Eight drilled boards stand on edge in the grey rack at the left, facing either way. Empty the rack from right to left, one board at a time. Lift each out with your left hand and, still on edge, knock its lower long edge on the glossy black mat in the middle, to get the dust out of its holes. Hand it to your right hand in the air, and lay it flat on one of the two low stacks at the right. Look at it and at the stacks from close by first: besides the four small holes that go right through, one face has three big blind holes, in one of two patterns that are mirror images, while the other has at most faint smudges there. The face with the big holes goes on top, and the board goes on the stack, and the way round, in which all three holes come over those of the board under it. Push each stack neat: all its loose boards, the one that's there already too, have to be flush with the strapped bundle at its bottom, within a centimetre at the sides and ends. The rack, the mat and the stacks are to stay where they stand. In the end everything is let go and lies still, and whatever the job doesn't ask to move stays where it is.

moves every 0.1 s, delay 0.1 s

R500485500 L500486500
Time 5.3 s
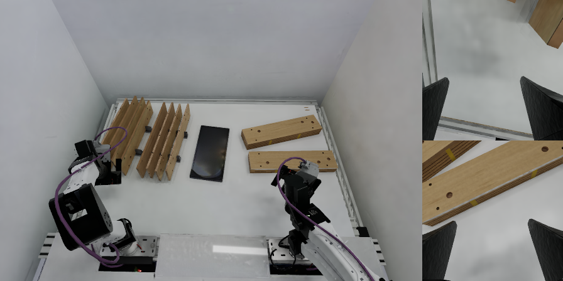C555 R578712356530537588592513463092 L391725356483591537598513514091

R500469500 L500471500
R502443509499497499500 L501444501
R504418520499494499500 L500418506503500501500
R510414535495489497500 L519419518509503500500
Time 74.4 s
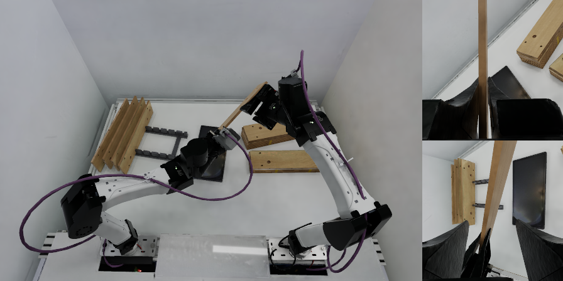C555 R528647383465551578572568488060 L510665377553505585572550452008

R490520485481538487500 L505509502502504502493
R507526500488531489500 L504509503502503502493
R518524513494524492500 L503509503502502502493
R523525522499517495500 L502509503
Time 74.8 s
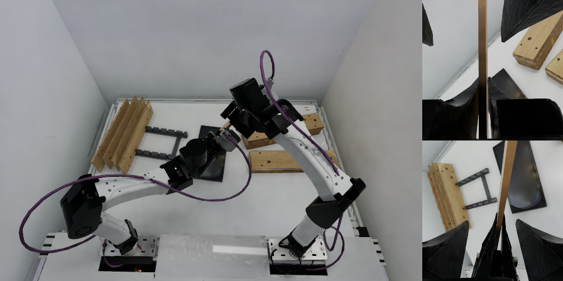C555 R517653378488568572573556460060 L511665377556504583570551450008

R519523529501512497500 L502507502
R513523531502509498500 L503506502
R508517531504507500500 L503505502
R505509524504506500500 L502506501
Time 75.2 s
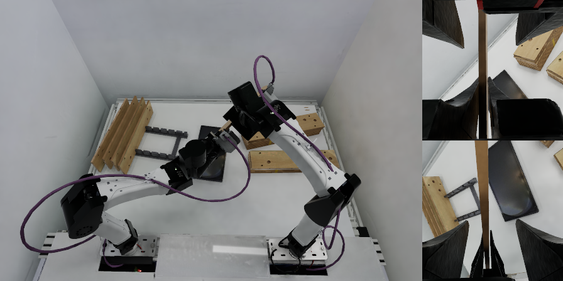C555 R520661383496571571571552452060 L511666377557503582569552450008

R505503517504504500500 L500505501
R505499513504504500500 L499502500
R507498510503504499500
R508499509503504499460
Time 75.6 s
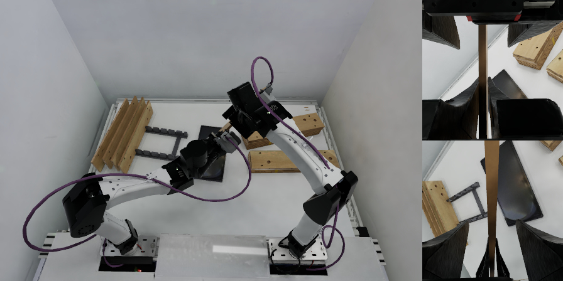C555 R520663386496570572570553452060 L511667377557503582569553450008

R508500508502504499460
R508500508502503498460
R507500506502503498478
R505500504501502498483
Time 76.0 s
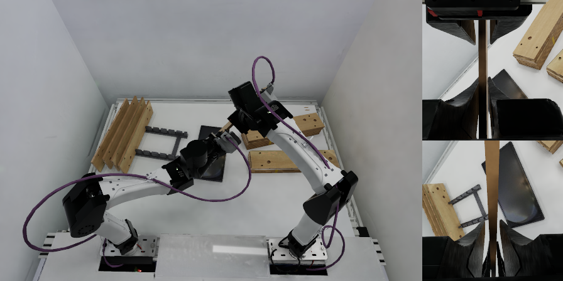C555 R521662387497569573569554452013 L511667377557503582569553450008

R502500502501501499493
R502500502501501499493
R502500502501501499493
R502500502
R502500502
R502500502
R502500502
R502499502
R502499501
R502499501
R502499501
R502499501
R502499501
R502499501
R502499501
R502499501
R502499501
R502499501
R502499501
R502499501
R502499501
R502499501
R502499501
R502499501
R502499501 L500499500500500500525
R502499501 L500499500500500500525
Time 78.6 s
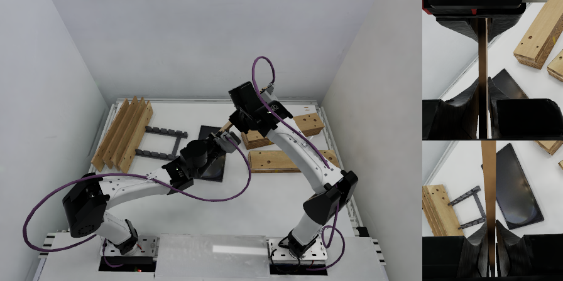C555 R521663388498569573569554451008 L511668378557504582569553450008

L500499500500500500523
R491499496498497505493
R484500493496494507493 L501502500
R483500492496494507493 L501502501
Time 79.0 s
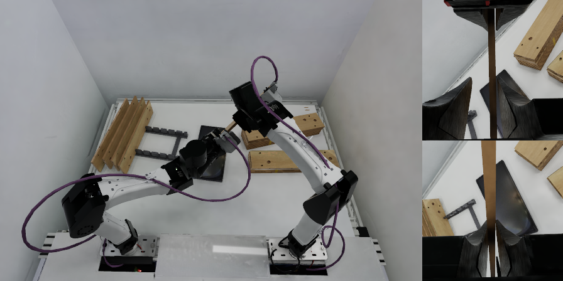C555 R526663390508566575570550449008 L511667377557503582569553450031

R483500492496494507493 L501502501
R484499493497494507493 L498494488
R486498493497495506493 L496485474
R502505501498498509493 L478479469496497499500
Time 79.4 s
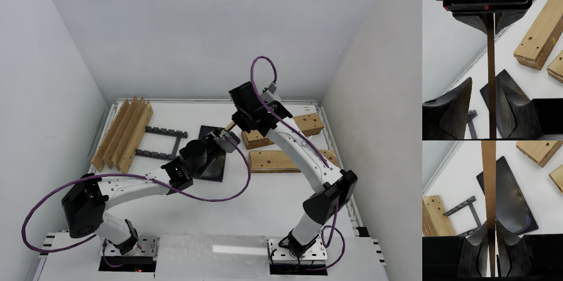C555 R525663389505567574570551450008 L511666377557503582569553450031

R518511510499502511493 L461476468494495498500
R541523522500506516493 L436492494488489496500
R563528532501510520493 L421513516483486496500
R570525538506510523493 L415537533479485498500
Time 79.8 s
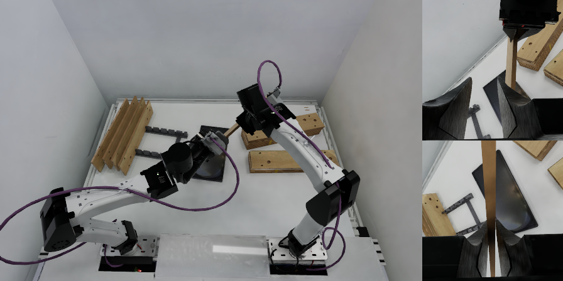C555 R531672392501572569564553444008 L499652369554499584575546452031

R567520542511509525493 L417554537475487499500
R560518544515505524493 L426561532474491498500
R557518546517503523493 L432560528474493496500
R556516546519502520493 L434561526475495494500
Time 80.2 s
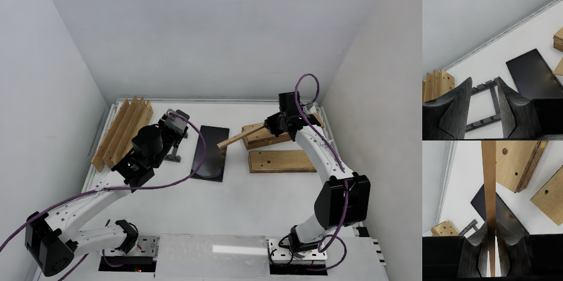C555 R558686401500572569540564434008 L469658383535510593587535464031

R554516547520501518493 L437562525476495492500
R548518543519500515493 L438566525477496491492
R542518539518499513493 L442570527477496491492
R536511533518498510493 L443575527477497490493
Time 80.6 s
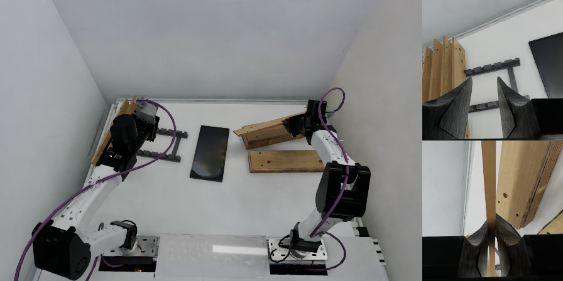C555 R579696412497564577522575438008 L444669394522524595593523472028

R532506531518498509493 L443574527478496489500
R527501526516498507493 L444570526480496489500
R523500522515498507493 L445562528484495489500
R513496514512498505493 L457543526490497491500
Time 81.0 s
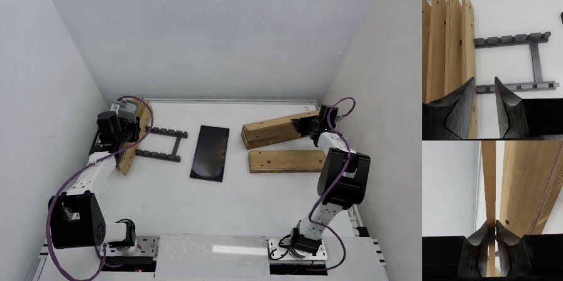C555 R591703420495556583514582445008 L422692402515545588597509479024

R504490509510497503493 L467527524495498492500
R498487505508496502493 L485511517499501495500
R496487503507496502493 L496502512501503496500
R496489502506497502493 L502499508502503498500
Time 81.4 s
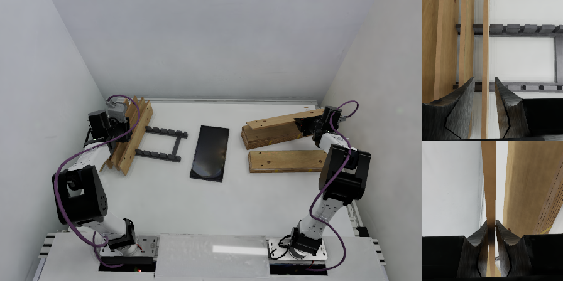C555 R594704423494552585512585449008 L411702407513552585599502484024

R497490501505497501493 L503500506501503498500
R498492501505498501493 L501501505
R499495499503499501493 L501502505
R500498498 L501503504
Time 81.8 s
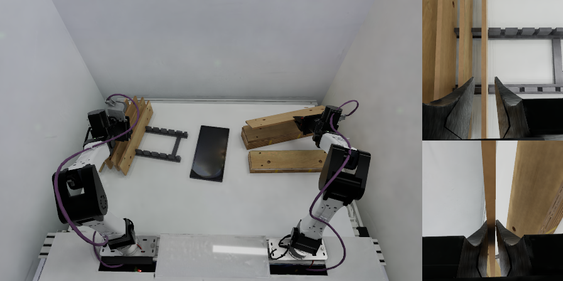C555 R593702424492548587513587453008 L411701408515551585598501482024

R501499498 L500503502
R501498499 L500502501
R501497500
R501497500
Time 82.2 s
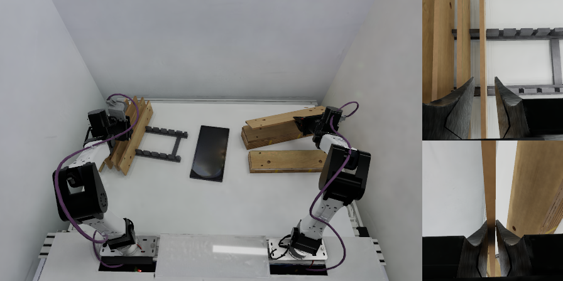C555 R593702423491548587512588453008 L412702408516551585598500481024

R500497500
R501497500
R501497500
R500498500
R500497500
R500497500
R500498500
R500498500
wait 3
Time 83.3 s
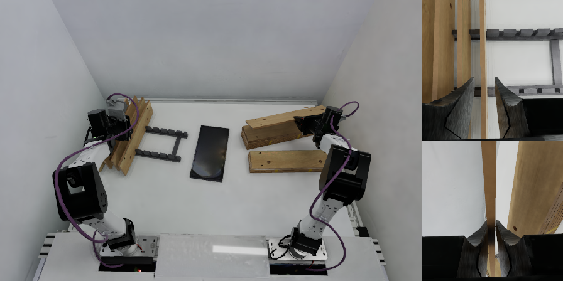C555 R593702423491547588512588454008 L412701409516551585598500481024

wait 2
R499510499499499500493 L499515500
R497519499 L498529500500499500500
R497528499 L498545500
R498536499 L499559496
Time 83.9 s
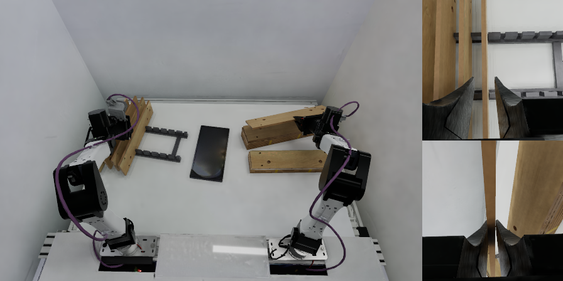C555 R593702423491547588512588454008 L411704410516549586598500481024

R498541501 L500552495
R499545503 L499538496
R498545502 L499517498
R498541502 L499506499503499501500
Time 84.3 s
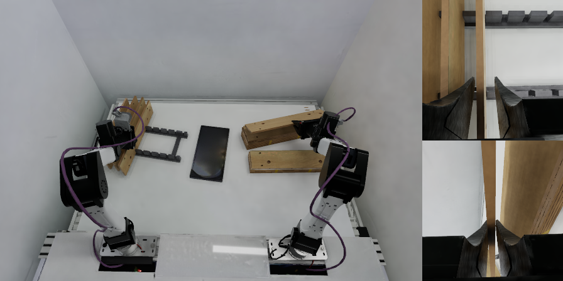C555 R593709422491547588512588454008 L411719409516552584598499482024

R498530502 L500505497
R498521502 L501507494
R498516502500499500540 L501510492
R498515501499499500540 L501511491
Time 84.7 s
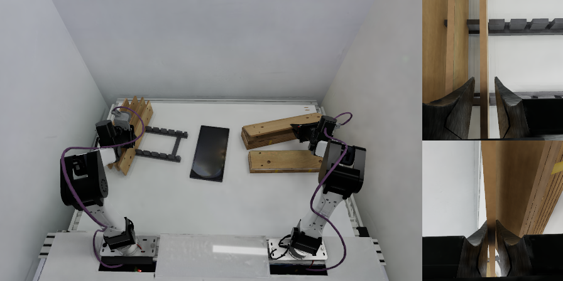C555 R593714423491547588512588454010 L411718411516549586598500482024

R497518499498499500540 L501510492
R497520498496499500512 L500506495
R497521497496499500508 L500502498
R497520496496499501500
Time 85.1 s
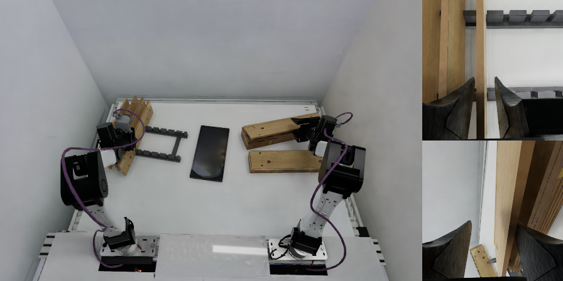C555 R594714424492545589512589456054 L411720409516550585598500482024

R497514496497499500500
R498506498
hold
R504499485499500499536 L500498501501500500476
